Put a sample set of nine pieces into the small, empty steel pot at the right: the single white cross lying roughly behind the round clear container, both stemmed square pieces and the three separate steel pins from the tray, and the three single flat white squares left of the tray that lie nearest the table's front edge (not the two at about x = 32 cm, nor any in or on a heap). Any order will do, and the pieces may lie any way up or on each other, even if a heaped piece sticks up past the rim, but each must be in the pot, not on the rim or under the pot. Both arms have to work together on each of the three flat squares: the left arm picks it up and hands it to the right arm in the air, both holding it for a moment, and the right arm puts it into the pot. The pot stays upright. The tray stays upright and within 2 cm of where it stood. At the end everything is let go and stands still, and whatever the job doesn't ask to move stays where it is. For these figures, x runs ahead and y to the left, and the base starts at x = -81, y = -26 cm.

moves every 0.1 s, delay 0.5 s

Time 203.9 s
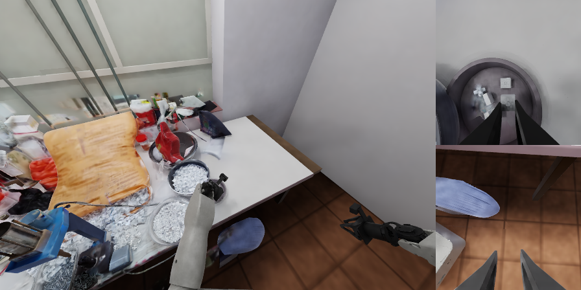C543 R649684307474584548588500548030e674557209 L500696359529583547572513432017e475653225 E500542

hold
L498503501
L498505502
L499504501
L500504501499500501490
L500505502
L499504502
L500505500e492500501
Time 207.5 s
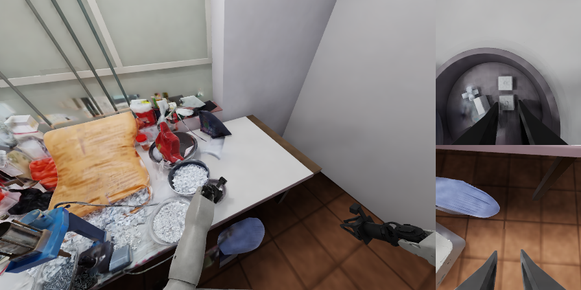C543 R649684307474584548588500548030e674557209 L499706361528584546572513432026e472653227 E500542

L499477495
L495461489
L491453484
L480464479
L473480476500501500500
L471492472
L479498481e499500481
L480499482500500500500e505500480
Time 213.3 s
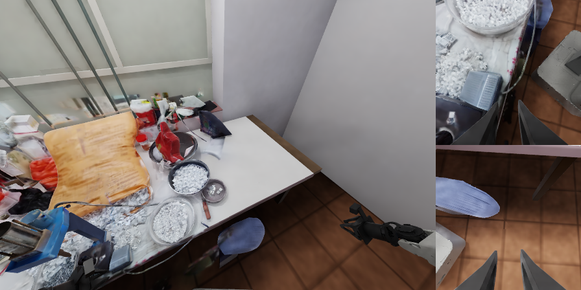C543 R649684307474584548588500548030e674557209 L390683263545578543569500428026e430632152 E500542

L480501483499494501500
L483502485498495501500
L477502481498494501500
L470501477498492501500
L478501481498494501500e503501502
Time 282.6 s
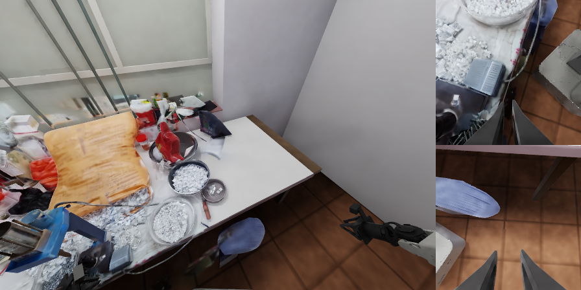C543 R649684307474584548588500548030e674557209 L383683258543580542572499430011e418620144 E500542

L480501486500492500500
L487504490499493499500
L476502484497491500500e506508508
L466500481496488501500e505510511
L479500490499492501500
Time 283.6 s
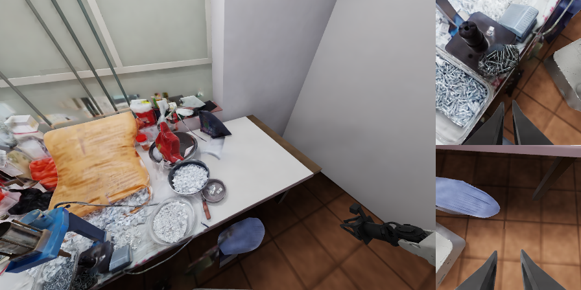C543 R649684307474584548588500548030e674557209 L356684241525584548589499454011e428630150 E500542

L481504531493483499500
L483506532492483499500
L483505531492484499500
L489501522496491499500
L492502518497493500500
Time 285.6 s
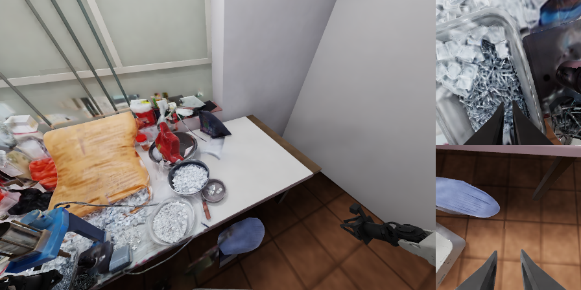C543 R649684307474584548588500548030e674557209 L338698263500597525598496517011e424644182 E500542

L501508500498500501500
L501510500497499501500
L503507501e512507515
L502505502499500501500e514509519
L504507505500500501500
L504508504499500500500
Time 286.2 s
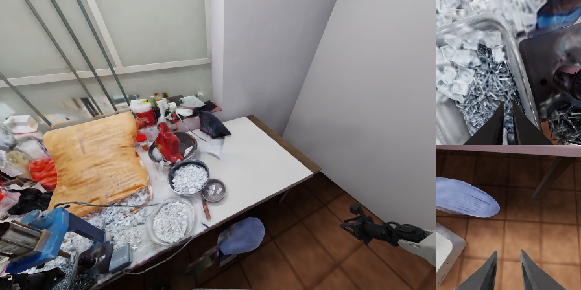C543 R649684307474584548588500548030e674557209 L337699262498597524598497518011e425645184 E500542

L502508500497500501500
L501504500e511506517
Le511506516
L503500506
L504501505
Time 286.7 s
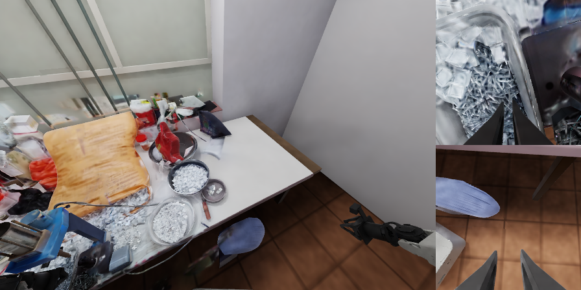C543 R649684307474584548588500548030e674557209 L338703262497598521598499518011e429648189 E500542

hold
L499499499
hold
hold
L499499501500496499500
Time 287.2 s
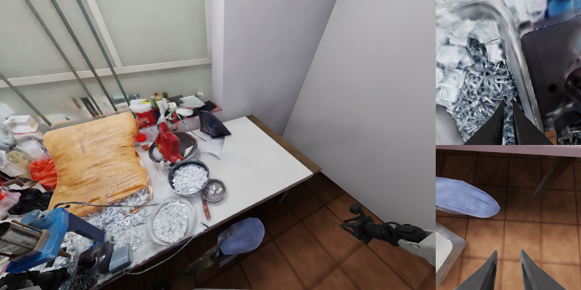C543 R649684307474584548588500548030e674557209 L339705263496598519598500518011e431649192 E500542

L499500502501492499500
L498500504501490499500e513507525
L499500506501491500500e517508531
L505502509502495499500
L507503508
L503502501e509503517
Le511503522
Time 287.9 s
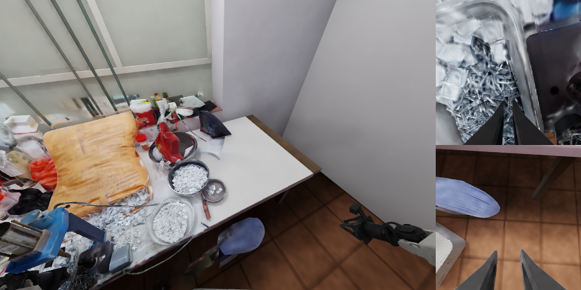C543 R649684307474584548588500548030e674557209 L336704261494598517597501525011e432650195 E500542

L502502504
L506502509
L500500500500500500500
L500500500
hold
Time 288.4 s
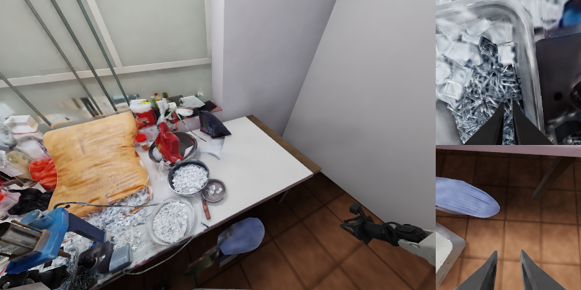C543 R649684307474584548588500548030e674557209 L335705260493598517595502531011e437652203 E500542

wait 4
L501501500e506501514
Le508501519
L503501504
L503501504
hold
L499501497e506500517
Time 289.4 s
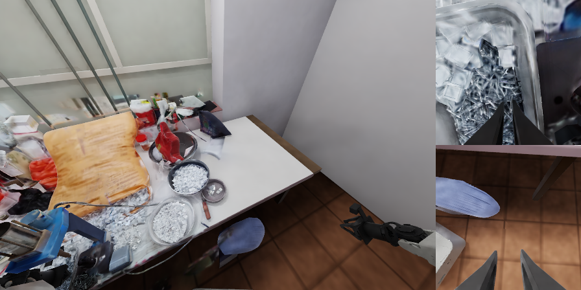C543 R649684307474584548588500548030e674557209 L336705262493598518595501530011e439653207 E500542

L499501497e507500520
L501502502
L503501505
L500500500
hold
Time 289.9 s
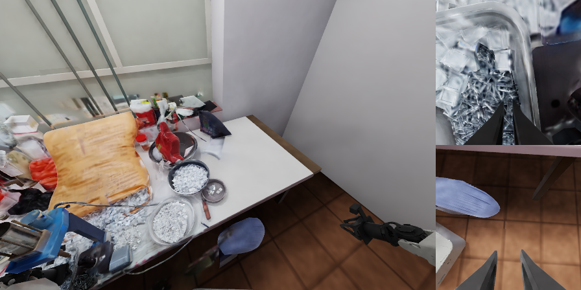C543 R649684307474584548588500548030e674557209 L337706263494598518595500530011e441653212 E500542

hold
L501499499
hold
L501499498
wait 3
L500499499500500501489
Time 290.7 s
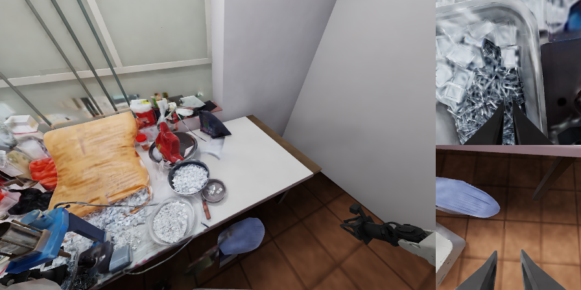C543 R649684307474584548588500548030e674557209 L336706263493598519595501531011e442653215 E500542

L500499500500500501489
hold
hold
hold
hold
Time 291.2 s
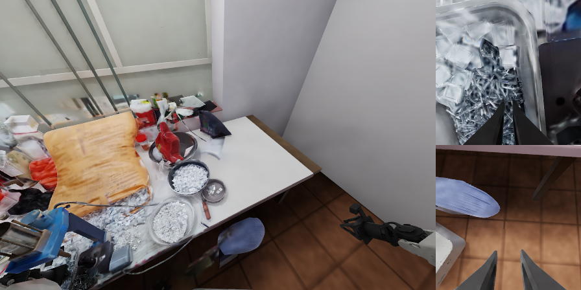C543 R649684307474584548588500548030e674557209 L336706263493598518595501530003e442653215 E500542

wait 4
L500495500
L500490500
L499491499
L495493499e500499505
L495495499e500499505
L497496501
L496495501
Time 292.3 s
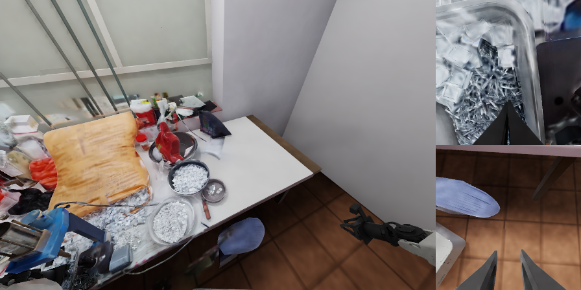C543 R649684307474584548588500548030e674557209 L338705264495598519595499530000e443653216 E500542

L495495500
L496495500
L498497500
L498497500
L498498500
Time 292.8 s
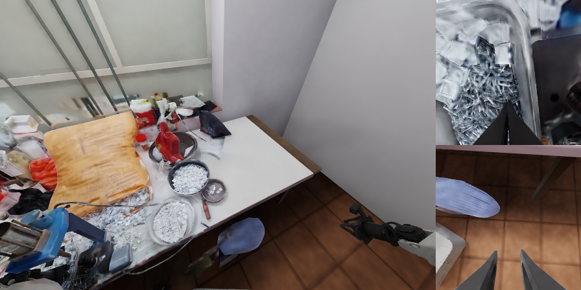C543 R649684307474584548588500548030e674557209 L338705263494598518595500531000e443654216 E500542

L499498500
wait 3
L499499498500503500509
L498499496500506500500
L497499495500508500500
L496500493499508499500
L498501494499508499500
L498501495500508499500
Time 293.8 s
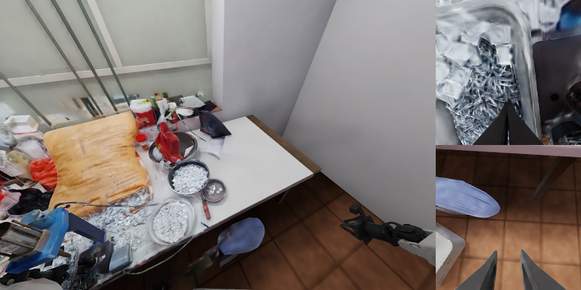C543 R649684307474584548588500548030e674557209 L337704263493598518596501529000e443653216 E500542

L498501495500508499500
L498502494499508499500
L498501494499508500500
L498500494500509500500e490496481
L499501494500509499500e488496479
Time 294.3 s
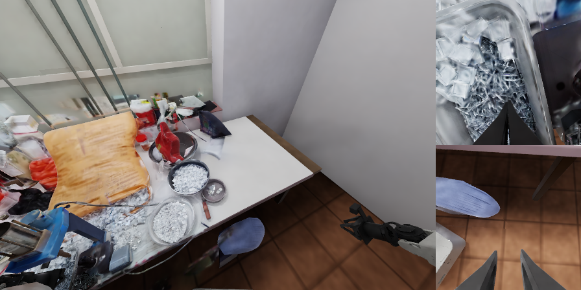C543 R649684307474584548588500548030e674557209 L335703261496598519599501516000e439653212 E500542

L497501491499508499500
L496500491499507500500
L498500493499508500500
L498500494499508499500e488494482
L497501493499508499500e486493479
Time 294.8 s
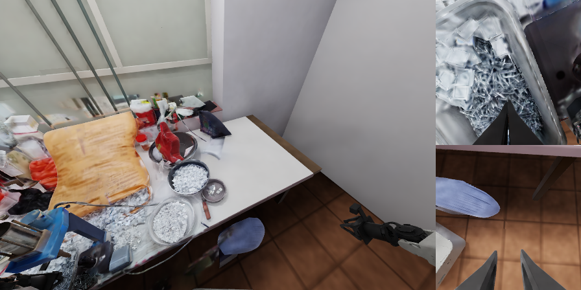C543 R649684307474584548588500548030e674557209 L335704260500598520600500500000e436652207 E500542

L496501490499508500500
L496501491499508500500
L498503494500507499500
L498505495500506499500e490494487
L499504497e493495488
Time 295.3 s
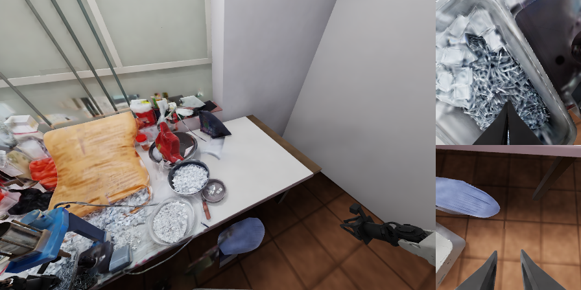C543 R649684307474584548588500548030e674557209 L334704258503598520599499487000e431650201 E500542

L499503495
L499501496
hold
hold
L501500499499500500519
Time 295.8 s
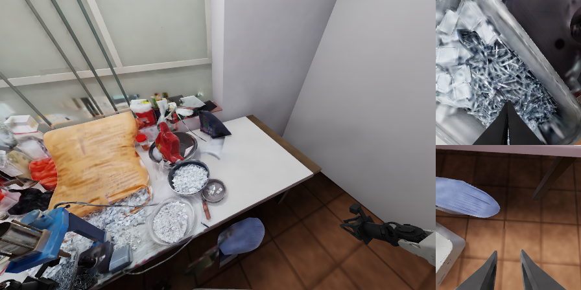C543 R649684307474584548588500548030e674557209 L333705256505598519597500476000e427649196 E500542

L501500500499500500519
L500500499500499500512
hold
hold
hold
hold
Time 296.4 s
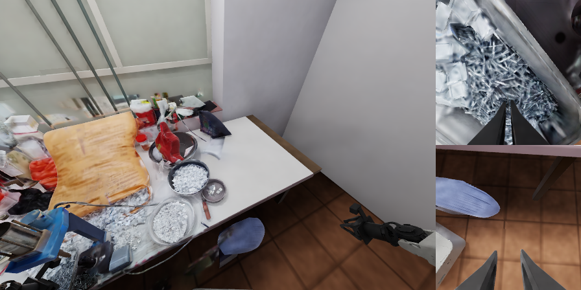C543 R649684307474584548588500548030e674557209 L332705255505598518597500476017e426648194 E500542

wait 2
L500494501497500501500
L500490501494500501500
L501490500491501502500
L499491502489501504500e483490487
L498493501489500504500e482489485
L497495497491501503500
L495495496495500501500
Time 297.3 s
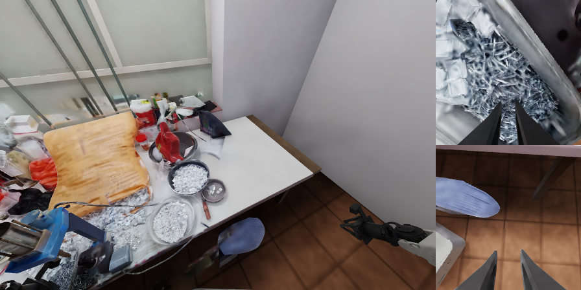C543 R649684307474584548588500548030e674557209 L333705254505599514597498477018e425647193 E500542

L498497499
L500498501
hold
hold
hold
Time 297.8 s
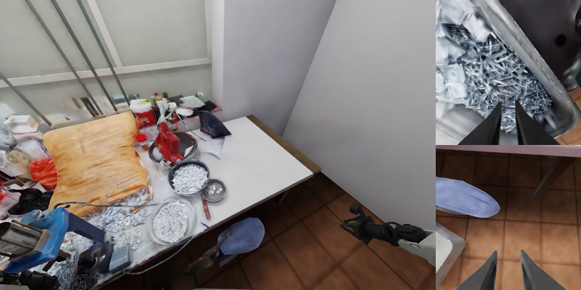C543 R649684307474584548588500548030e674557209 L332703255500600500597500477018e420645190 E500542

hold
L501501500
L501503499501499501500
L501505499
L502505499e497496492
L503506500e495495490
L501505497
L497502497
L498500499
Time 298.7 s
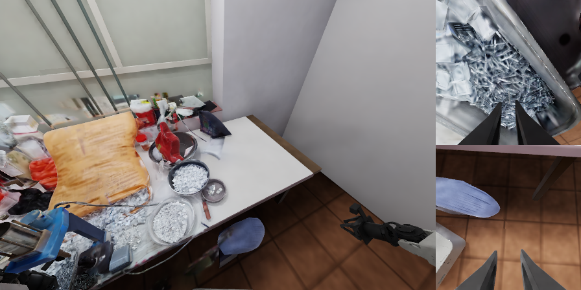C543 R649684307474584548588500548030e674557209 L332703255499600500597501477018e419645190 E500542

Le493495494
L498500500e492493492
L497499498
L497499498
L500500500
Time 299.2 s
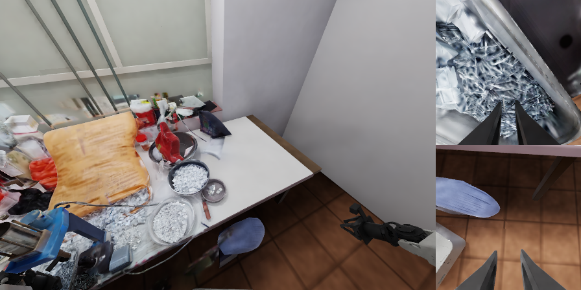C543 R649684307474584548588500548030e674557209 L334706255500600500597500477018e419644187 E500542

L500501501
Le493494494
L500501500e492493492
L500501499
L500500500
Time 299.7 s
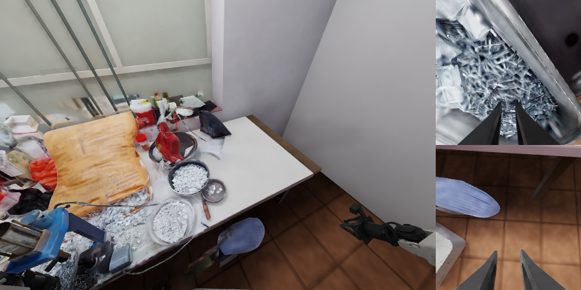C543 R649684307474584548588500548030e674557209 L333706255499600500597501477018e417642186 E500542

L500500500
hold
hold
hold
L501501500
hold
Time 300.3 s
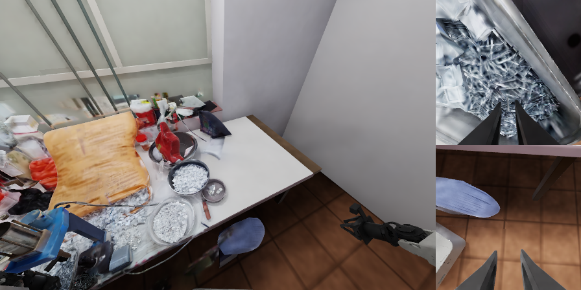C543 R649684307474584548588500548030e674557209 L332706255499600500597501478018e415641184 E500542

L500502500
L500500500
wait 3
L500502500500500500482
L500504500500500500482
L502503499500500499493
L505503499
L505503499
L505503499
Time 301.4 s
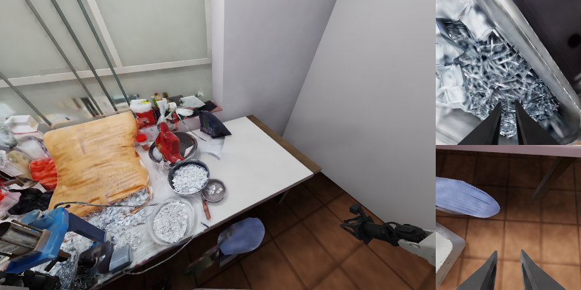C543 R649684307474584548588500548030e674557209 L332706255498600500597502478008e415641184 E500542

L504493498501500498500
L504484498502499497500
L503478499503499496500e490489486
L497475498503499498500e486487483
L493481495
L494488498
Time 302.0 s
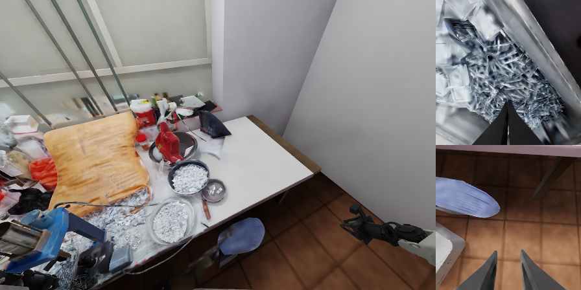C543 R649684307474584548588500548030e674557209 L331706255498600501597502478001e414640183 E500542

L499494502
L501496503
L500497502
L500498501
L500498500
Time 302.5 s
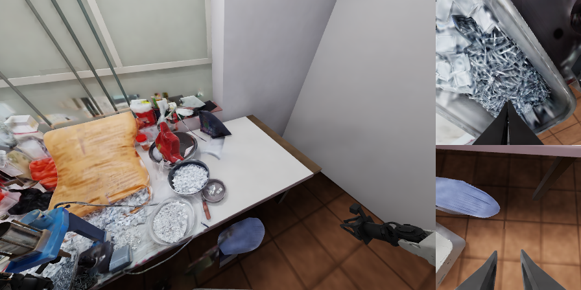C543 R649684307474584548588500548030e674557209 L331700254502600503598499479001e411638179 E500542

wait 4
L499489495503501498509
L498479490506501497500
L505476481511503496500
L515481473514506496500e518491460
L519495479509504496500e512490465
L521499474508505497500
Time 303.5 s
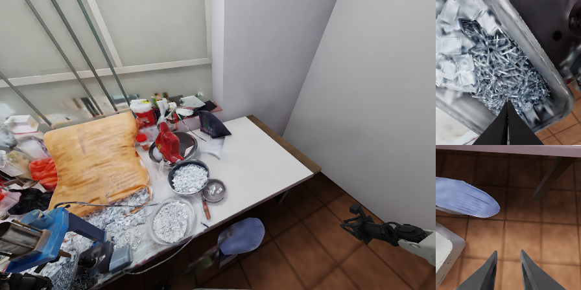C543 R649684307474584548588500548030e674557209 L333698255504600505598497478001e412637177 E500542

L522493474513506497500
L519493483511504497500
L523499481509504497500e520493474
L530496484512508496500e522491471
L522494486509506498500
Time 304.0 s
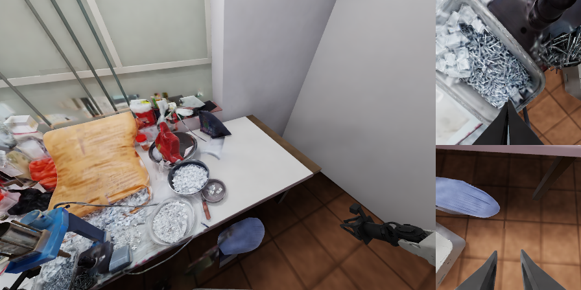C543 R649684307474584548588500548030e674557209 L337690246512597523595496470001e417635166 E500542

L524499490506505498500
L532497502508508497500
L534494507509510497500e515496488
L533498510506509497500e510495489
L531500512503508498500
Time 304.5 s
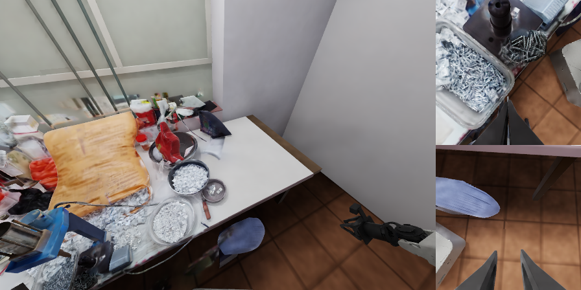C543 R649684307474584548588500548030e674557209 L348685240520589541591498460001e426633156 E500542

L531498517503509499500
L523498514503506499500
L522499515502506499500
L525500518502507499500e499497498
L530499523502509499500e497497498
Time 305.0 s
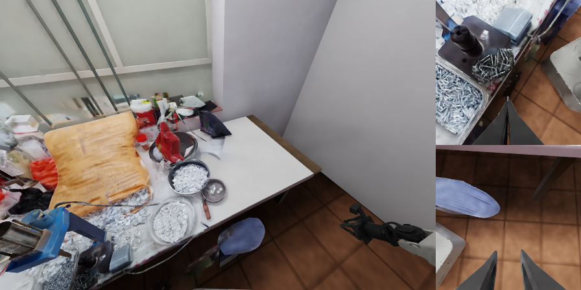C543 R649684307474584548588500548030e674557209 L362684243531583547585498448001e432633152 E500542

L522499516501506499500
L517497515501506500500
L521498518502507500500
L529498523502509500500
L522498518502506500500e494498501
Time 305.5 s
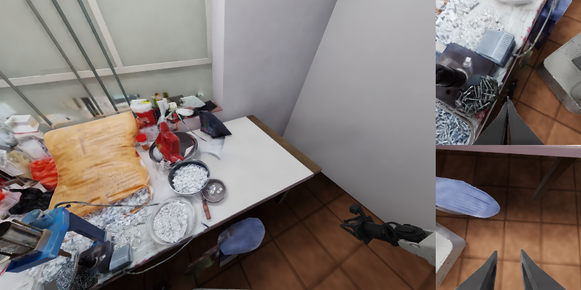C543 R649684307474584548588500548030e674557209 L378685252540580546578497437001e434634152 E500542

L518498517501505500500e492497500
L521499518501506500500
L526499522501506500500
L520498518501504500500
L518498519501503501500e496501505
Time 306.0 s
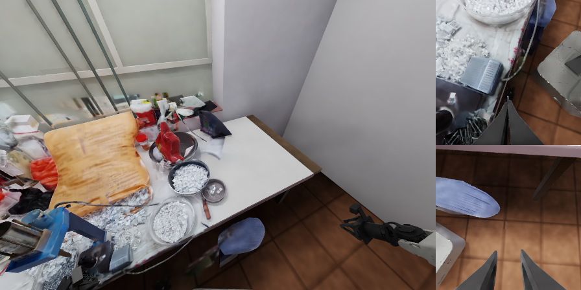C543 R649684307474584548588500548030e674557209 L389684261546578543570499429001e434634153 E500542

L520500521e496501505
L526500524501503501500
L519499517
L516499520
L520501523500499502500
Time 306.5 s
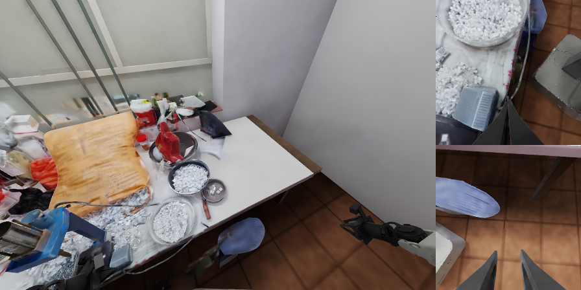C543 R649684307474584548588500548030e674557209 L399684269549577541565499424001e433636156 E500542

L526501527
L520498521
L517499520501499502500
L519501522500498503500
L528501526
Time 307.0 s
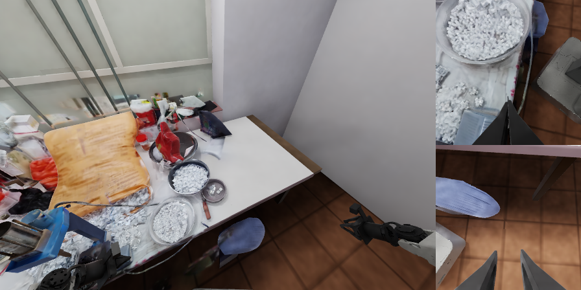C543 R649684307474584548588500548030e674557209 L410686278548578540563500422001e433638159 E500542

L522499521e502505510
L516499521501498501500e501504510
L519501522500498502500
L524501526500499503500
L520498521
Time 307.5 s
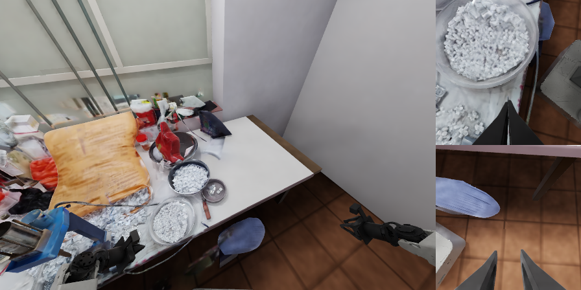C543 R649684307474584548588500548030e674557209 L422687289547579540564501423001e435641165 E500542

L516497521
L519500523501498502500
L526502527
L521500521
L516501520500498501500
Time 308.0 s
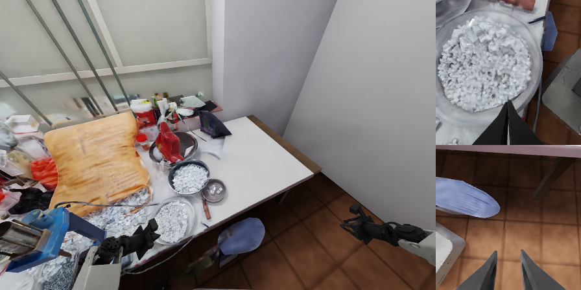C543 R649684307474584548588500548030e674557209 L434687300545579541564503423001e438645172 E500542

L518502523500498502500
L526504526500499502500
L521500521
L517499521
L519502522500498501500
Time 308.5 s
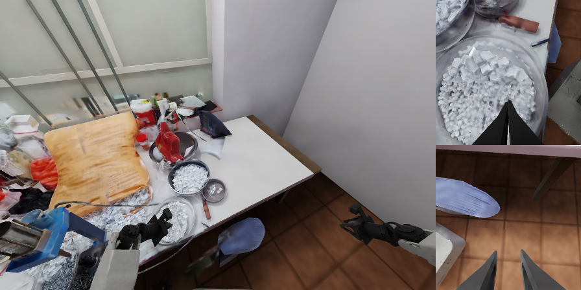C543 R649684307474584548588500548030e674557209 L442687309542580543566505425001e441649179 E500542

L525504526500498502500
L522499521e506503517
L519500521500499501500e506503518
L519502523
L522504527500498502500
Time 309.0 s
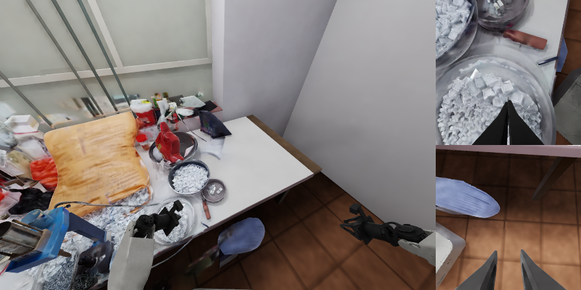C543 R649684307474584548588500548030e674557209 L452689319539581543567506426001e445651187 E500542

L520498521
L521500520501499501500
L522503522
L524504526499498502500
L521498521e522501520
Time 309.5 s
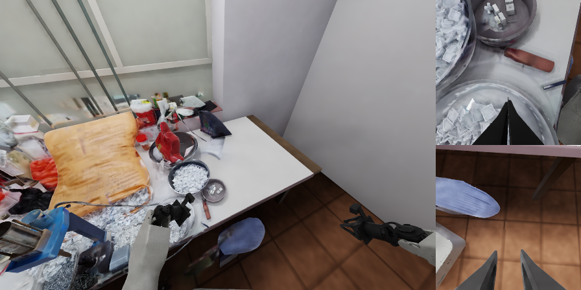C543 R649684307474584548588500548030e674557209 L464690330537582544569508428001e449653197 E500542

L521498522e523500520
L523501524501498501500
L527504527
L522500519
L521499520500499500500
